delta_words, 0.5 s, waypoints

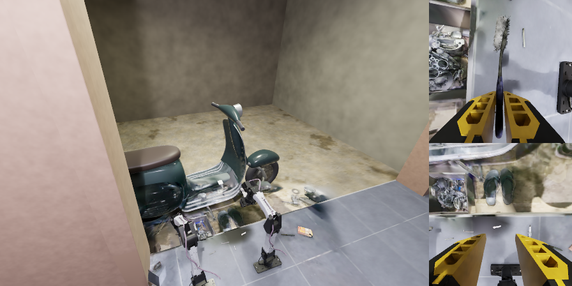R 248 1187 1128, -11 93 34, 95 0 31, 46. L -177 1380 939, 49 87 -10, 37 -31 -88, 10. Camera 1635, 0 49 87, 100 0 0

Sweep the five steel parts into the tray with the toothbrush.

R tipaway 0 open 1 L right 77 up 9 near 114 tipnear 14 ccw 15 tipright 1 close 10
